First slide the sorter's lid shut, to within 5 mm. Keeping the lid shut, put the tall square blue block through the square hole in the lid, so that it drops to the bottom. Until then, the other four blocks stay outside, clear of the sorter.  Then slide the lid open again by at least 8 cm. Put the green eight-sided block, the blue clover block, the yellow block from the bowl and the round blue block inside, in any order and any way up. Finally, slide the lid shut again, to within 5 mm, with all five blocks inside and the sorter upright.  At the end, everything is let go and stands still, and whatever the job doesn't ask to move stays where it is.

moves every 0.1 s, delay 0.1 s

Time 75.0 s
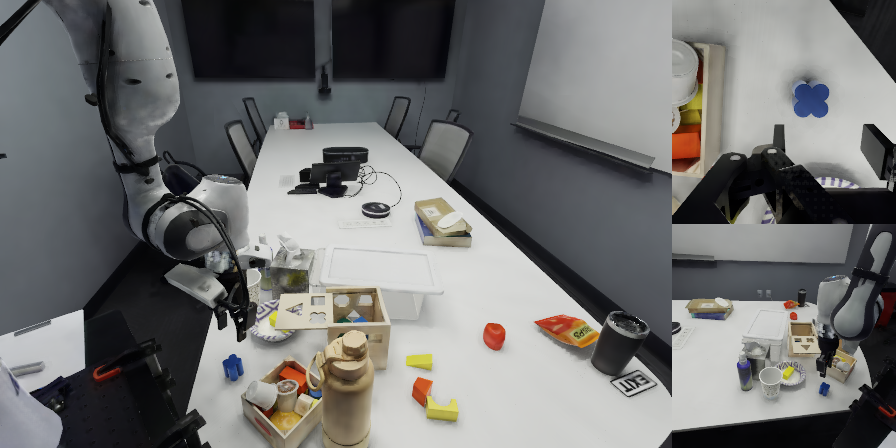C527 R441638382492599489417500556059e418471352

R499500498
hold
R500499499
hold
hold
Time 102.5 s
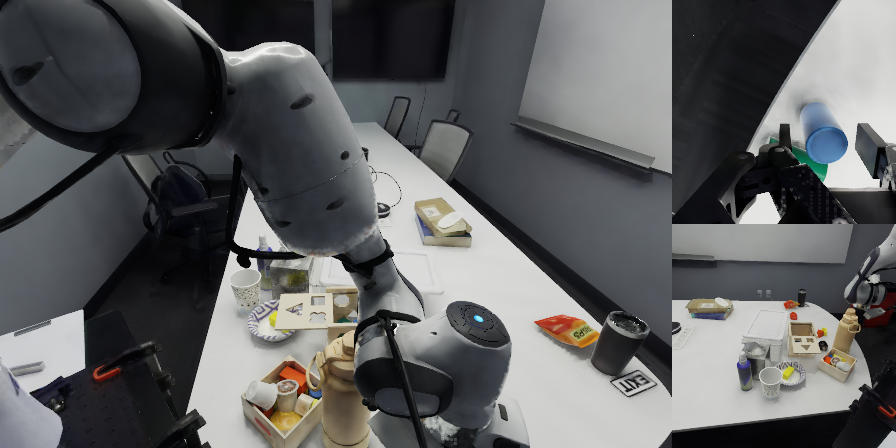C527 R539654318499600500448500586051e462502321

R500500500500500500460
R500500500500500500460
R500500500500500500462
R500500500500500500470
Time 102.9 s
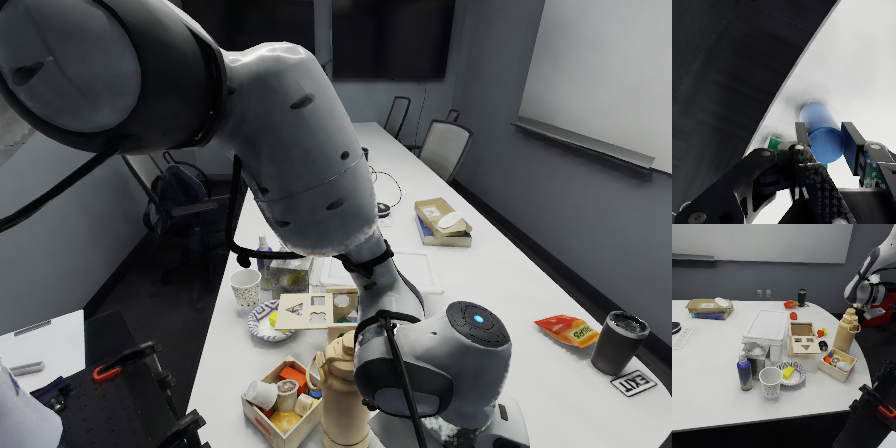C527 R539654318499600500448500586030e462502321

R500500500500500500470
R500500500500500500470
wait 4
R500482500
R500463500
R501441502
R500422503
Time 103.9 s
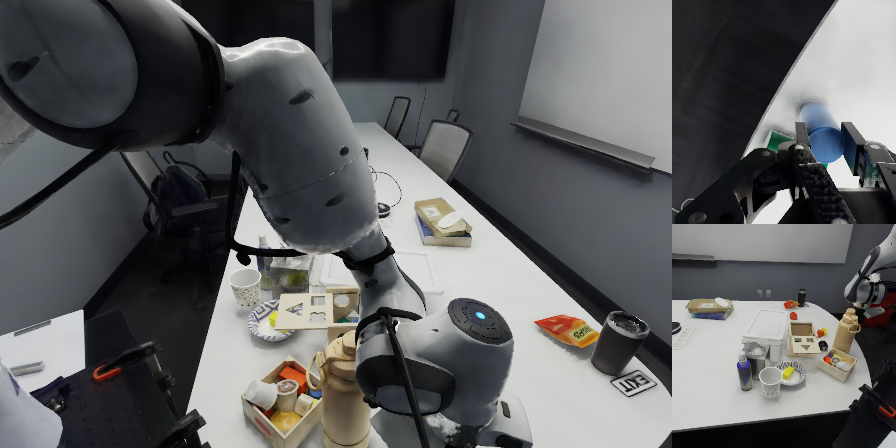C527 R541650318502600501448500586029e461499321

R495411507499505501490
R489430505499505502490
R486432508498511501490
R485441519498517499490
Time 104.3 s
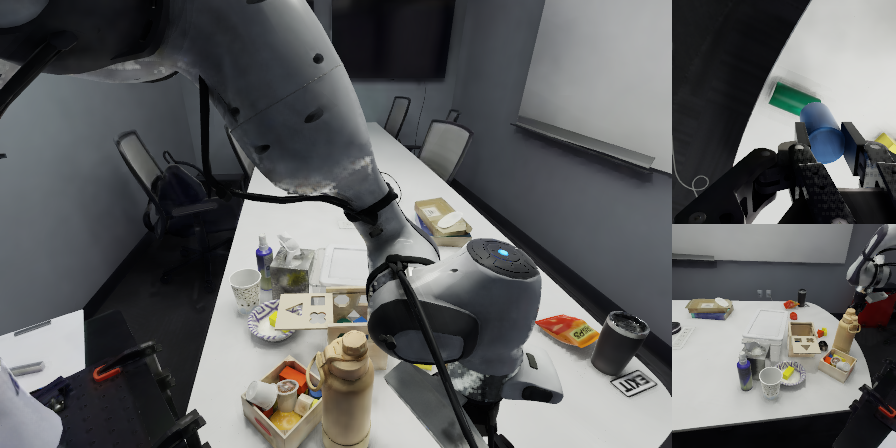C527 R545629322505600502451501587029e454488322

R487443531498523498490
R487454541498524497490
R486465545498523498490
R485475540498521498490
